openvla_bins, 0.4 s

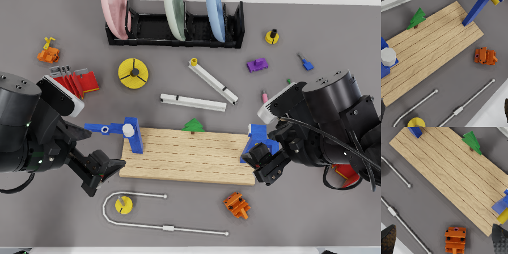R 121 35 592, -48 8 87, 74 -49 46, 69. L -142 36 555, 54 5 84, 72 50 -48, 86. Camera 853, 4 -42 -91

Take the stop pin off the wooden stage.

133 128 159 107 159 159 159 128 128 128 128 128 128 255
